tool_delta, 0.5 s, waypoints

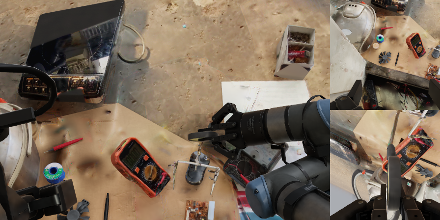R 94 776 467, -77 59 22, 5 41 -91, 16. L -180 438 168, -14 87 48, 96 -1 29, 88. Camera 1030, 0 82 57, 100 0 0

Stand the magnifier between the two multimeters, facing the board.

R509508507499500500538 L500500500500500500501
